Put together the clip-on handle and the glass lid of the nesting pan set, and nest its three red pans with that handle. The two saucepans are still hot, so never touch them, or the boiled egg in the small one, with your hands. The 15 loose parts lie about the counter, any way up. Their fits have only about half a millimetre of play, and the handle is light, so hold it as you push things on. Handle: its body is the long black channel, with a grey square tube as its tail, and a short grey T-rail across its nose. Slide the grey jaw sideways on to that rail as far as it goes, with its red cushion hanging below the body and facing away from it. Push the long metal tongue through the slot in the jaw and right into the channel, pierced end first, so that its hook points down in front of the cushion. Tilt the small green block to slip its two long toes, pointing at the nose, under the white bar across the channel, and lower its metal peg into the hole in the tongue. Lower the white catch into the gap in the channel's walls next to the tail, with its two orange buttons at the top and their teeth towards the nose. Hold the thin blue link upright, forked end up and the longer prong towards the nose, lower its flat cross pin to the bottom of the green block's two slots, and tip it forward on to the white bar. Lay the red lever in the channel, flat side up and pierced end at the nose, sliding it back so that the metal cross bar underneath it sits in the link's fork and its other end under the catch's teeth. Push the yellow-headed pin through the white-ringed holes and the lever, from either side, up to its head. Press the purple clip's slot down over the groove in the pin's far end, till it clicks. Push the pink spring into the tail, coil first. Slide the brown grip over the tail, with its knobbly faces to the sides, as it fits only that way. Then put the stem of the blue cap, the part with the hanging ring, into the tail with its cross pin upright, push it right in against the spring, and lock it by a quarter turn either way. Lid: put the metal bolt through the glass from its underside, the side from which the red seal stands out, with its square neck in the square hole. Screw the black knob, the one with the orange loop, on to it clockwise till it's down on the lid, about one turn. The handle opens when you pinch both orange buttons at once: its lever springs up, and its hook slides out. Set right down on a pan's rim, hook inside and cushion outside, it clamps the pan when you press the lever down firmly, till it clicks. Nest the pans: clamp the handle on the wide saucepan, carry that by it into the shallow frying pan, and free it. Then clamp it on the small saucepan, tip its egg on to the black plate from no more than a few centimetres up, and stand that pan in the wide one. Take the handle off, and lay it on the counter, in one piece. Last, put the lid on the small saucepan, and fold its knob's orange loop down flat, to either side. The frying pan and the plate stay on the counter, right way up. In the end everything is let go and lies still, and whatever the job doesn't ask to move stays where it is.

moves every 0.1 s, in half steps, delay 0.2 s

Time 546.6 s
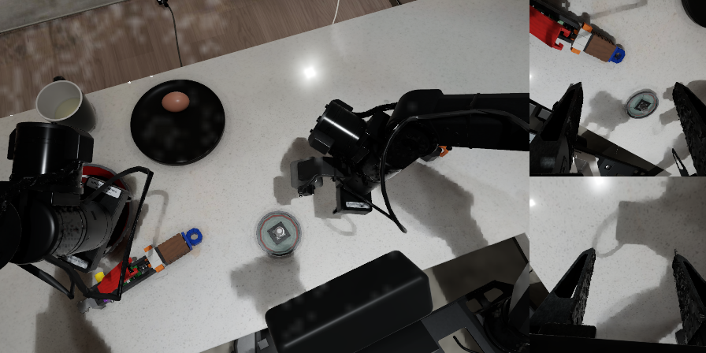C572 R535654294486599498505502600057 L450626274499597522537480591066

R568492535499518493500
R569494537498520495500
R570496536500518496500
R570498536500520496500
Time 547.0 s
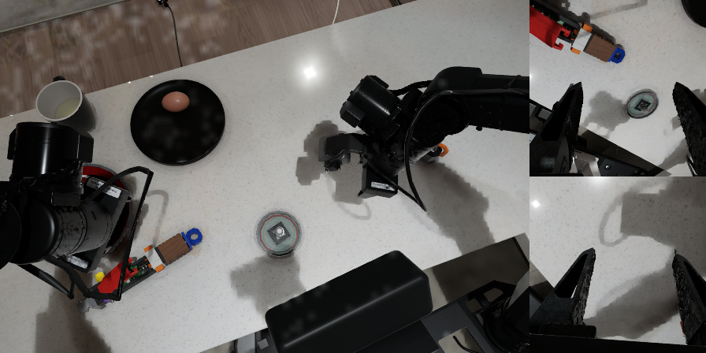C572 R547652301490600499517503598057 L450626274499597522537480591066

R571502536498520495500
R568504535498520495500
R568510535498520495500
R568514535498520495500
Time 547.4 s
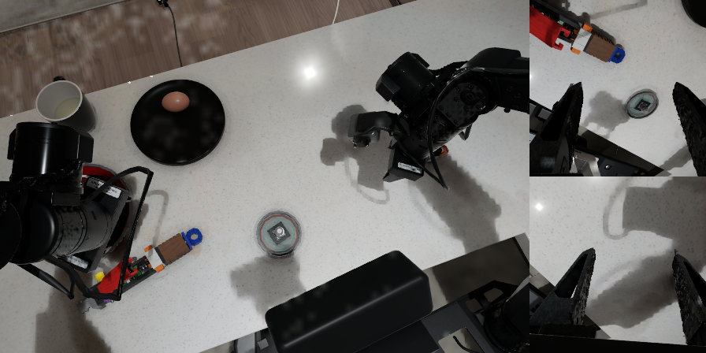C572 R560652308493600500530502596057 L450626274499597522537480591066

R566516534498520495500
R564522533500518496500
R566528534500518496500
R563530531498520495500
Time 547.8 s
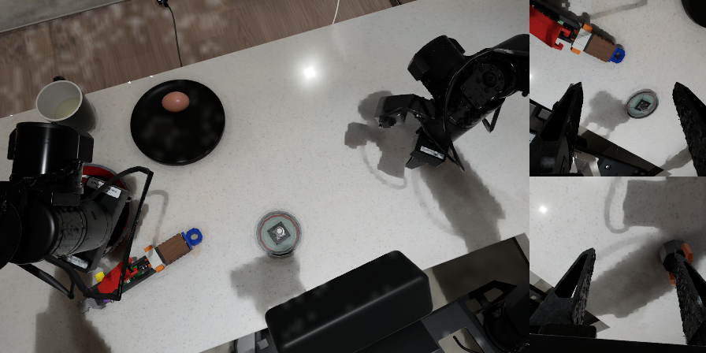C572 R572655314497600500541501591057 L450626274499597522537480591066

R556532527497518497500
R547532523499514497500
R540530518499512497500
R533524515498508499500
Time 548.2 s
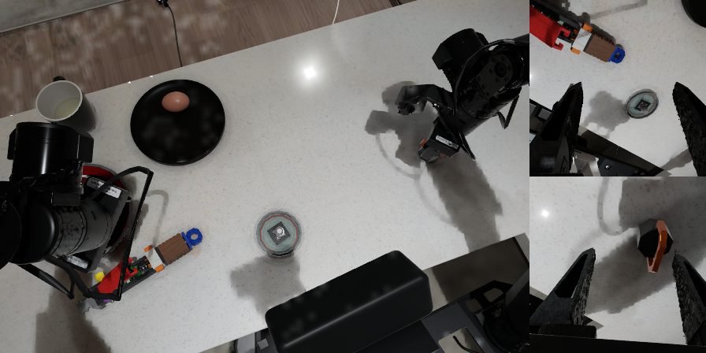C572 R582660320499600500551500586057 L450626274499597522537480591066

R527520512498506499500
R518514508
R508516501
R503516499
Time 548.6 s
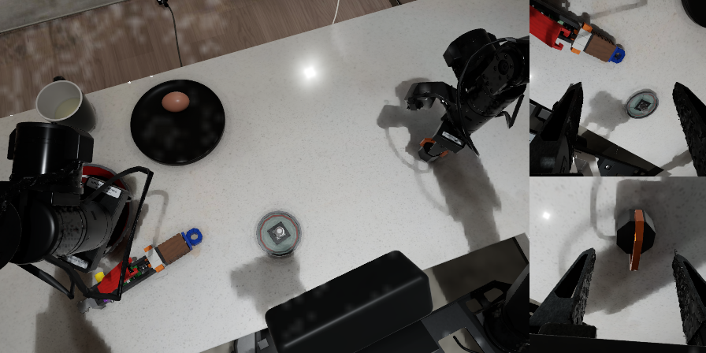C572 R587664323501600499555500584057 L450626274499597522537480591066

R502518496
R501518498
R501518498
R501518498
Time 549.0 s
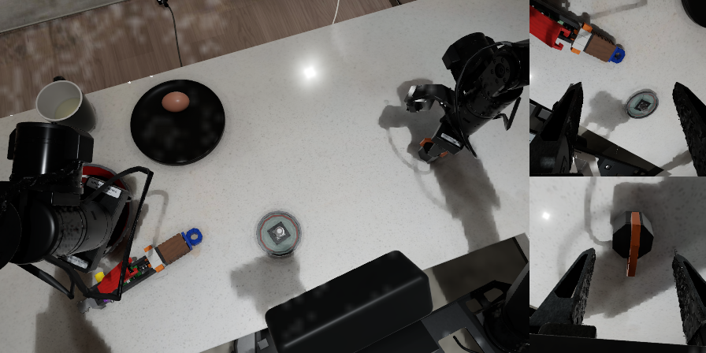C572 R587667323501600500555500584057 L450626274499597522537480591066

R501512498
R501506498
hold
hold
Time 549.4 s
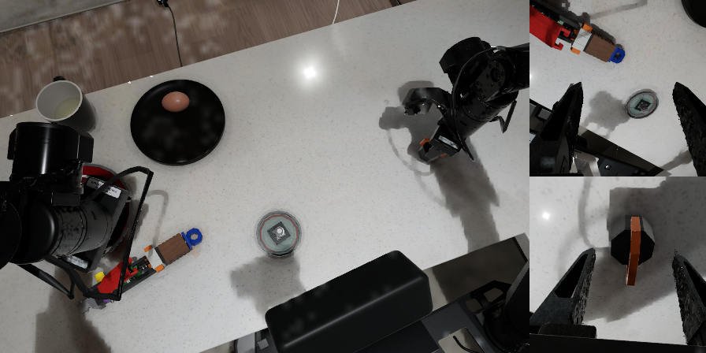C572 R587668323501600499555500584057 L450626274499597522537480591066

hold
R499520497
R499538497
R500542496
R500536496
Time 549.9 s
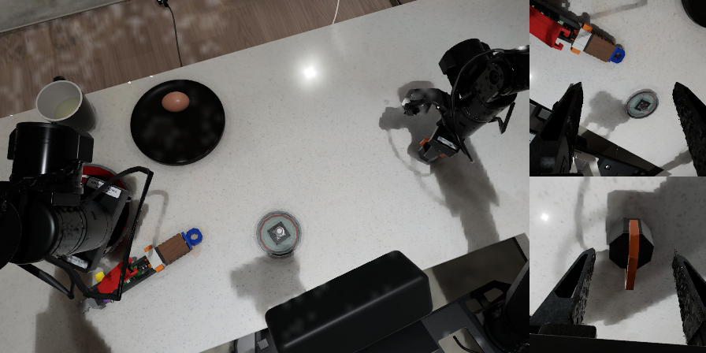C572 R587671323500600500554500584057 L450626274499597522537480591066

R499528497
R499526497
R499516497
R499508497
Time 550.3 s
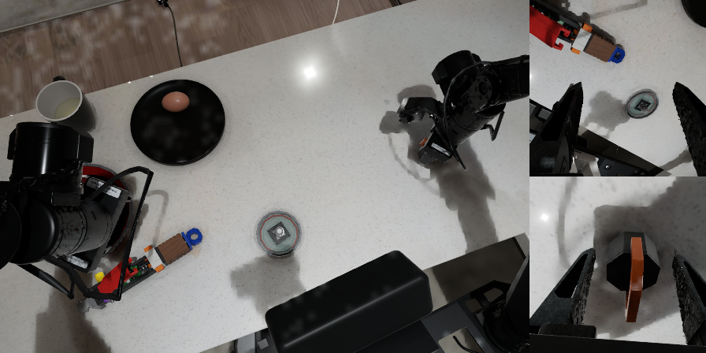C572 R587677323500600500554500584057 L450626274499597522537480591066

hold
hold
R500500500502500501460
R500500500502500501460
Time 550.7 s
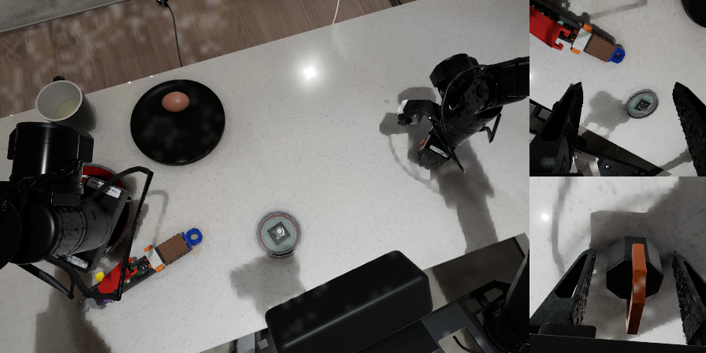C572 R587678323500600499554500584057 L450626274499597522537480591066

R501500498500500500460
R500500500500500500466
R500500500500500500465
R500498500500500500465
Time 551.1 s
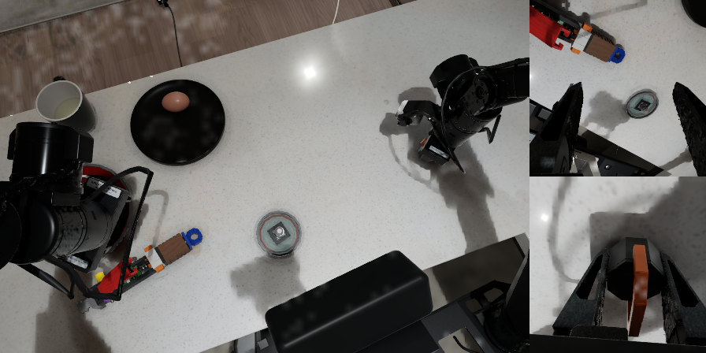C572 R587678322500600500554500584036 L450626274499597522537480591066

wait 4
R499484502
R500468504502500501490
R499460506
R499458506
R500472504
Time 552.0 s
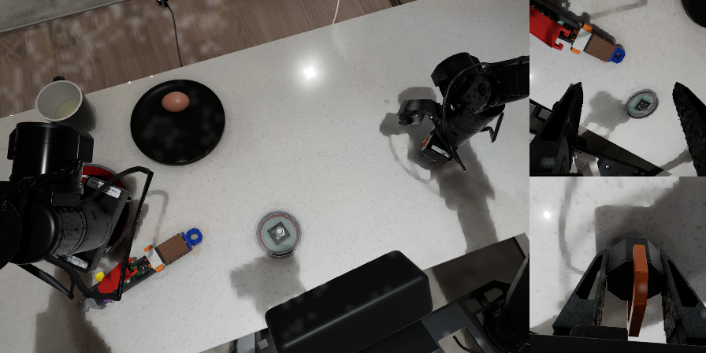C572 R587675322500600499554501584036 L450626274499597522537480591066

R501486507
R502496505
R503498503
R503498503
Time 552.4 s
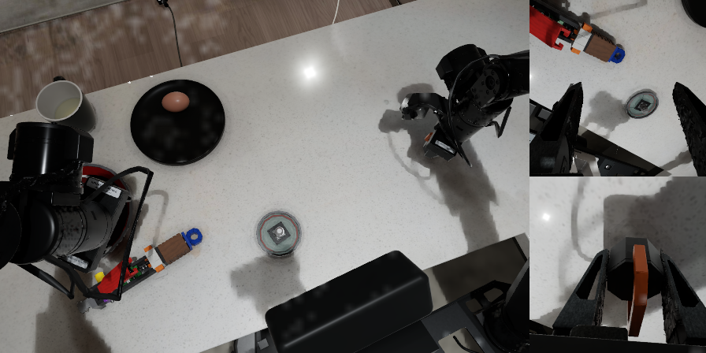C572 R587671322500600500554500584036 L450626274499597522537480591066

R503498503
hold
hold
hold
hold
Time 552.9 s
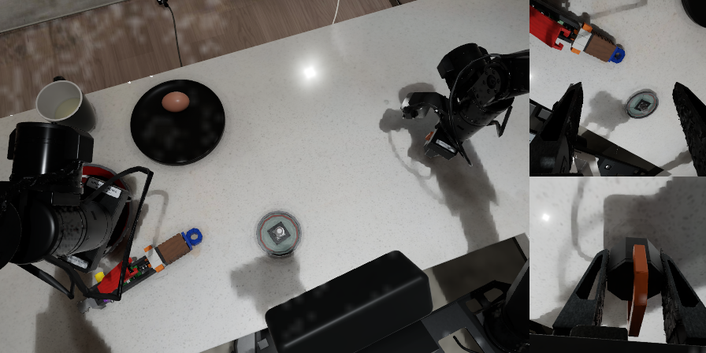C572 R587671322500600500553500585036 L450626274499597522537480591066

R483500488498484499490
R468500479496468498490
R456498471496460500490
R455496473497460501490
R456494476498460499490
R455494478498460499490
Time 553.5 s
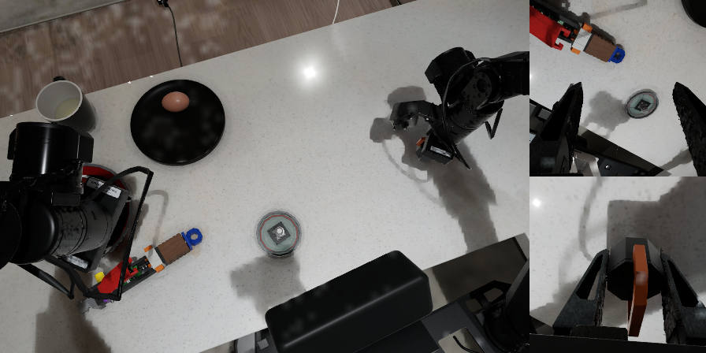C572 R580671319499600498533502594036 L450626274499597522537480591066

R454496475498460499490
R453496477500460500490
R454498475498460499490
R456496476498460499490
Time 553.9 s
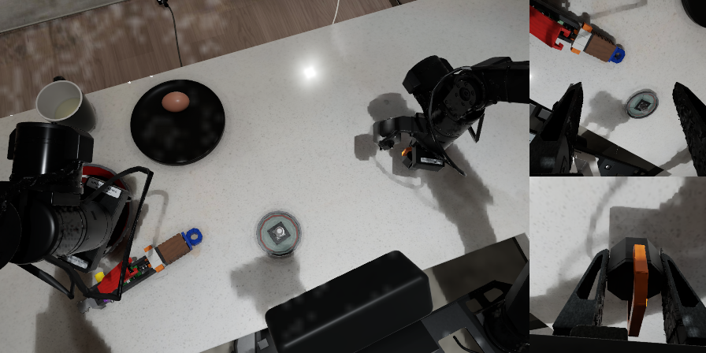C572 R573670314501600496507504600036 L450626274499597522537480591066

R456498476500460500490
R456498476500460500490
R456498476497460501490
R454498475497460501490
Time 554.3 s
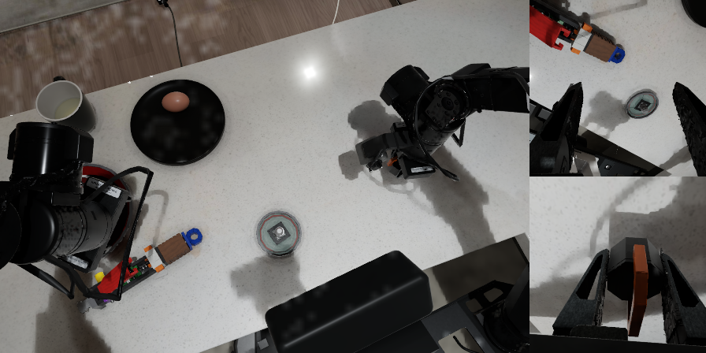C572 R564669310501600496476504597036 L450626274499597522537480591066

R456498476500462500490
R457498474500460500490
R457498474498460499490
R456498476498460499490
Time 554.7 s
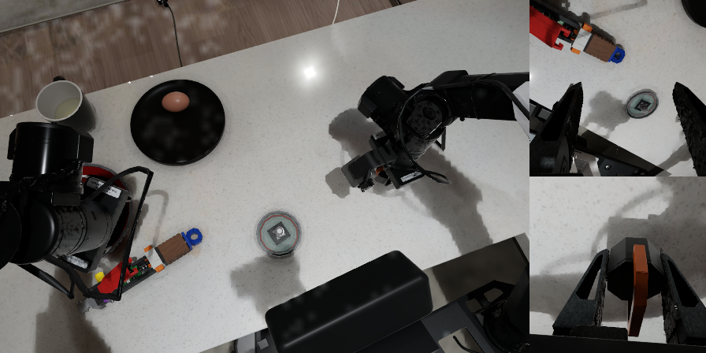C572 R557668306501600496454504589036 L450626274499597522537480591066

R454498475500460500490
R454498475500460500490
R455498473500460500490
R457500474500460500490
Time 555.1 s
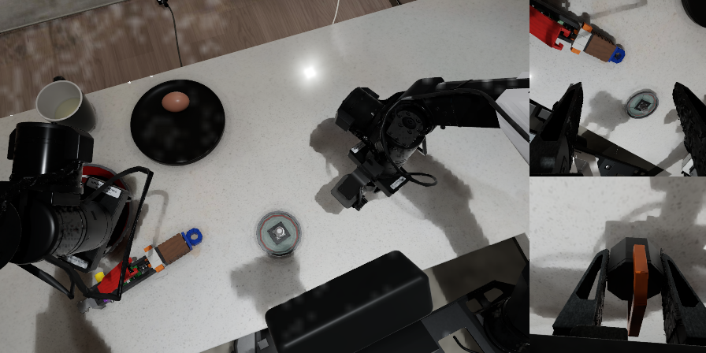C572 R549667302502600496432505573036 L450626274499597522537480591066

R457500474499460502490
R457498474500460500490
R456498476500460500490
R455498473500460500490
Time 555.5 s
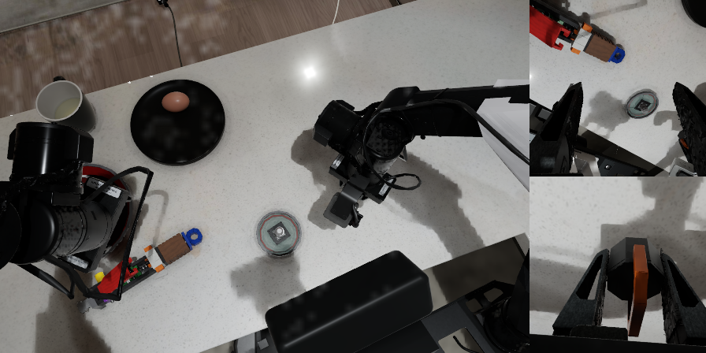C572 R541667297503600496415504552036 L450626274499597522537480591066

R457500474500460500490
R457500474500460500490
R456498476502460501490
R455498473502460501490
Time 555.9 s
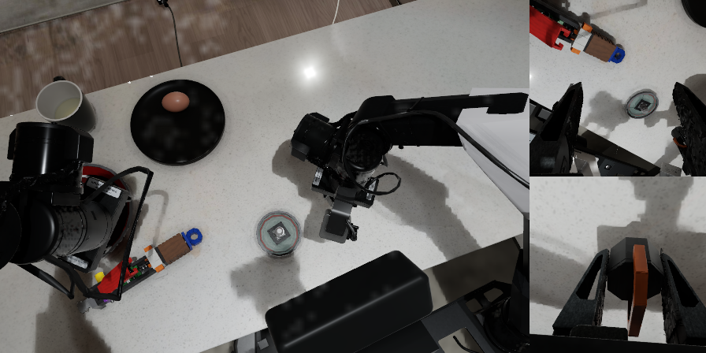C572 R533666293503600496404504526036 L450626274499597522537480591066

R455498473501462503490
R455500473501462503490
R459500475502460501490
R457500474502460501490
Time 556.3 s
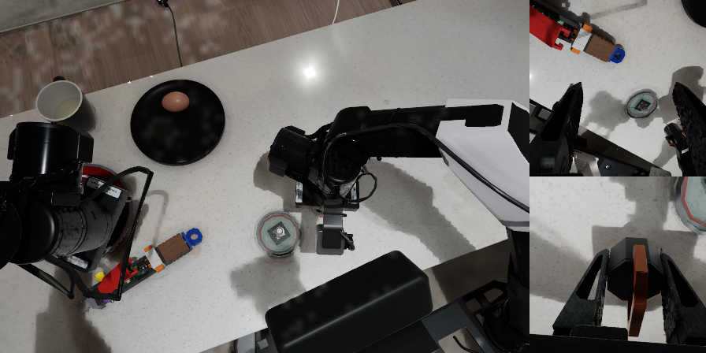C572 R525665289502600498400502500036 L450626274499597522537480591066

R455500473502460501490
R455500473502460501490
R456500471502462501490
R458500472502462501490
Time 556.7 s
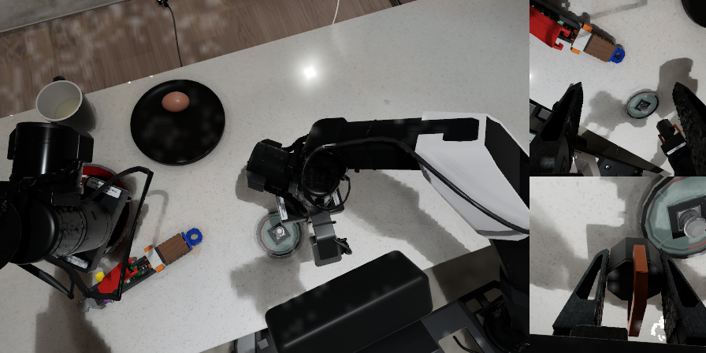C572 R517665285501600499404501472036 L450626274499597522537480591066

R473500481502476501490
R476500485502480501490
R478500486503478499490
R472498483502478501490
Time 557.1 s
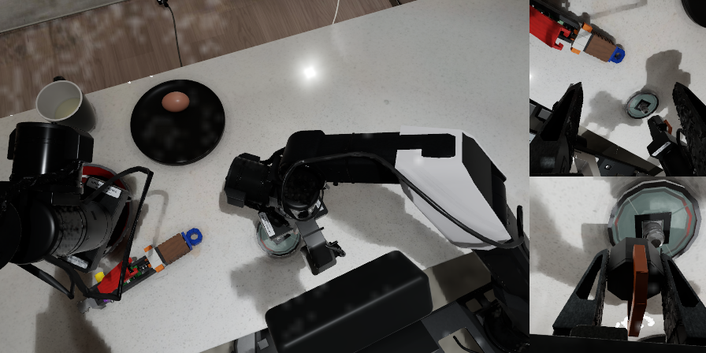C572 R511665281501600499411501454036 L450626274499597522537480591066

R481502485502484501490
R489510491503492499490
R495514496
R497516497500496500490
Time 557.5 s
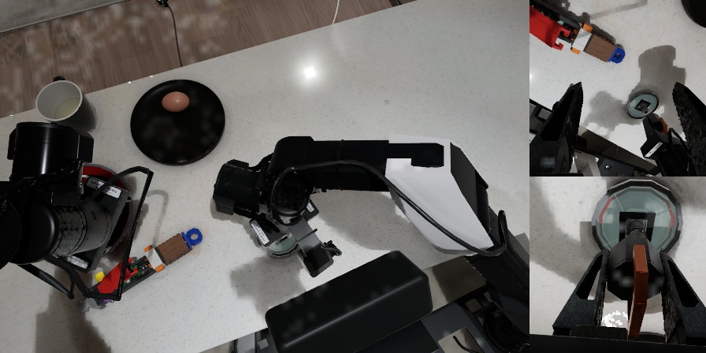C572 R508664280501600500416501445036 L450626274499597522537480591066

R497518497
R501518498
R501514498
R500508500
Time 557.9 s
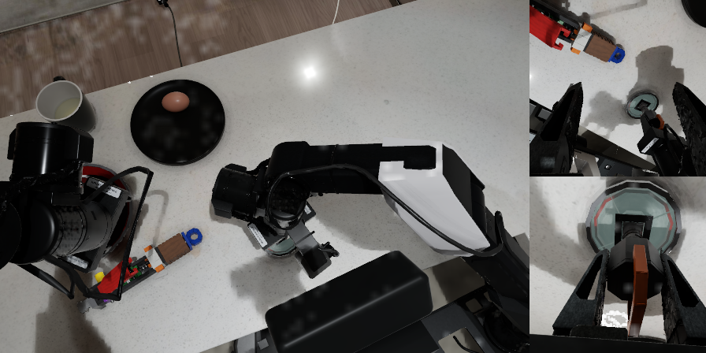C572 R507667279500600501417500444036 L450626274499597522537480591066

hold
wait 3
R501504498
R500506496501498498490
R502506495
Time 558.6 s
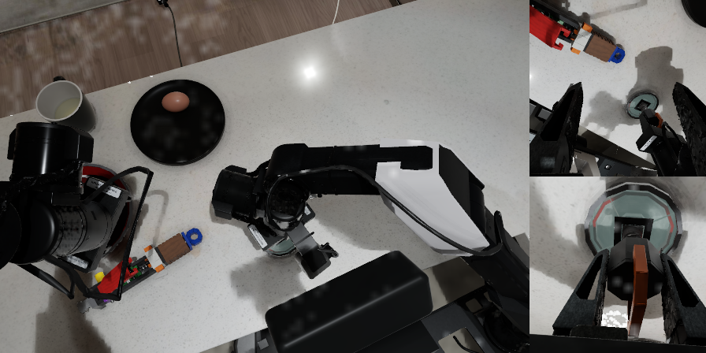C572 R507668279500600501417500444036 L450626274499597522537480591066

R502504495
hold
hold
hold
